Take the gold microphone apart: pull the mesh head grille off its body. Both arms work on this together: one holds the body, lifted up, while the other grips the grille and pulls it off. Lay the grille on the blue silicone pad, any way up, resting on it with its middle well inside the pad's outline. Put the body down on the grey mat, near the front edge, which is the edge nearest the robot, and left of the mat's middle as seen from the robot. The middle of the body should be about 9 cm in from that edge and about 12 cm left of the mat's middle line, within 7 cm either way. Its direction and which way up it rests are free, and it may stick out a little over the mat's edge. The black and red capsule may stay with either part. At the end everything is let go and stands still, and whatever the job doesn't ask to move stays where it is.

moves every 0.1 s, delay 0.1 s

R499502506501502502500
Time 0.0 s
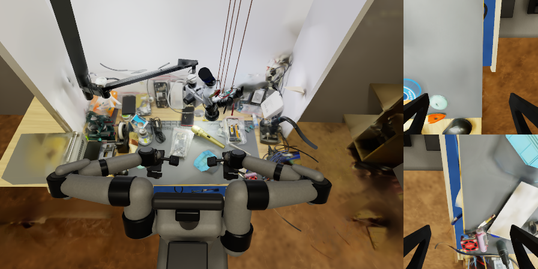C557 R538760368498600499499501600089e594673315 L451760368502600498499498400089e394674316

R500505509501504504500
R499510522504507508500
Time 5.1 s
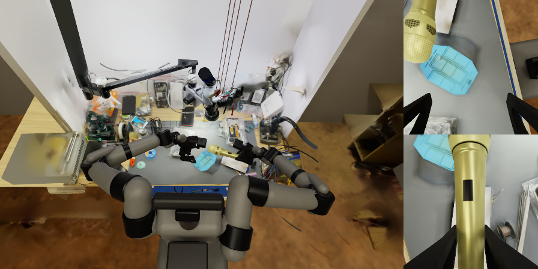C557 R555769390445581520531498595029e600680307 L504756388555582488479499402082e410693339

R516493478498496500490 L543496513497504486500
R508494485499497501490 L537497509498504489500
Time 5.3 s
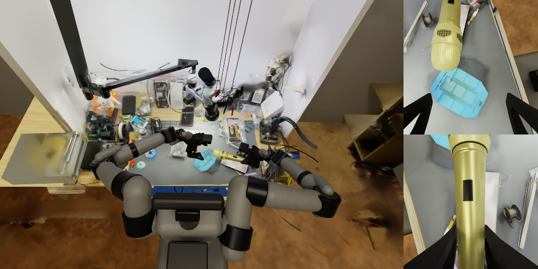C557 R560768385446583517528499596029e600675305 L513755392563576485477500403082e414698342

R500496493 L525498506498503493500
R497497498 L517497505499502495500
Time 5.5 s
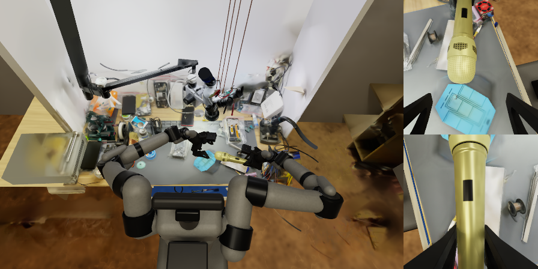C557 R561767384446582516527499596029e600674304 L519755393567572482475500403082e418702344

R496498499 L507498504
R496498499
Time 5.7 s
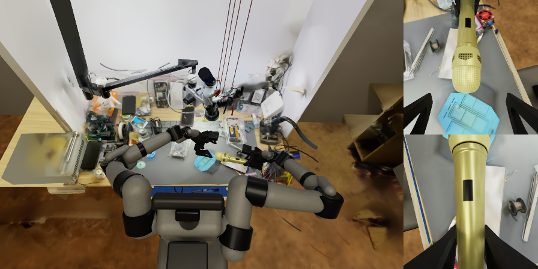C557 R561767384446582516527499596029e600674304 L521754393568571482474500403082e419703345

R496498499
R497498500
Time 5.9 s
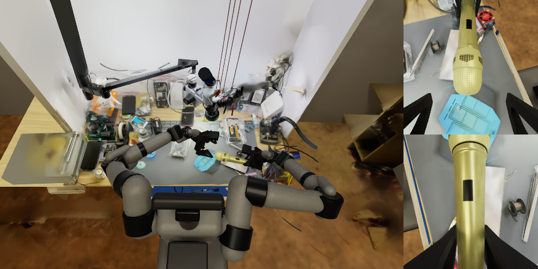C557 R561767384445582516527499596029e600674304 L521754393568571482474500403082e419703345

R498499500
hold
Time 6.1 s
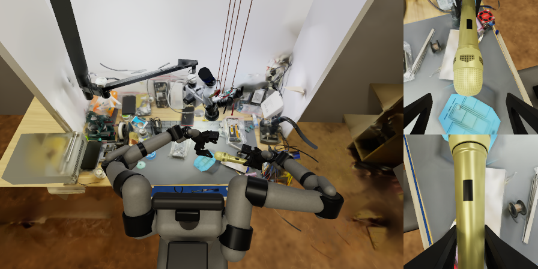C557 R560767384445582516527499596029e600674304 L521754393568571482474500403082e419703345

hold
L503503499
L507507498
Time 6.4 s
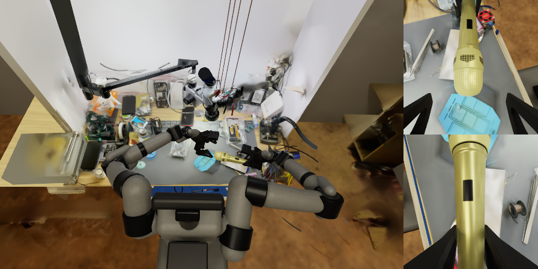C557 R560767384444582516527499596029e600674304 L521754394568571482474500403082e420703345

L516514496500500500492
L522520495500499500492
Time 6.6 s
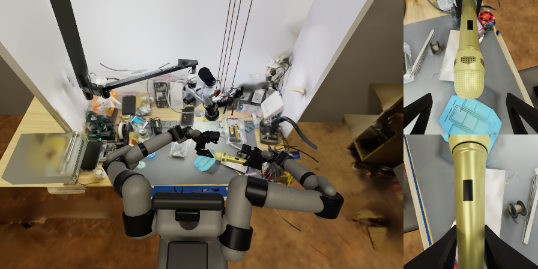C557 R560767384444582516527499596029e600674304 L523756394568571482474501403078e422705345

L524523491499500500495
L522522491
